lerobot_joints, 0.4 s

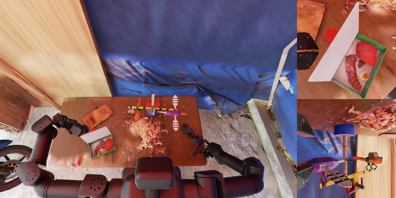R joints -14 -77 69 -99 38 -4 -50, 402 -245 117, 76 65 1, 0 -2 100, 61. L joints -68 88 -74 -81 1 -47 -73, 366 475 162, 10 -24 -97, -77 60 -22, 4. Camera 64 8 1268, 45 1 -90, -1 -100 -1
{"right_j1.pos": -14.0, "right_j2.pos": -77.3, "right_j3.pos": 68.7, "right_j4.pos": -99.5, "right_j5.pos": 37.8, "right_j6.pos": -4.1, "right_j7.pos": -49.6, "right_grip.pos": 57, "left_j1.pos": -68.3, "left_j2.pos": 88.0, "left_j3.pos": -73.5, "left_j4.pos": -80.5, "left_j5.pos": 1.5, "left_j6.pos": -46.8, "left_j7.pos": -73.0, "left_grip.pos": 4}

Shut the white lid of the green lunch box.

{"right_j1.pos": -14.0, "right_j2.pos": -77.3, "right_j3.pos": 68.7, "right_j4.pos": -99.5, "right_j5.pos": 37.8, "right_j6.pos": -4.1, "right_j7.pos": -49.6, "right_grip.pos": 57, "left_j1.pos": -67.5, "left_j2.pos": 98.4, "left_j3.pos": -74.5, "left_j4.pos": -95.9, "left_j5.pos": 2.6, "left_j6.pos": -41.4, "left_j7.pos": -70.3, "left_grip.pos": 3}
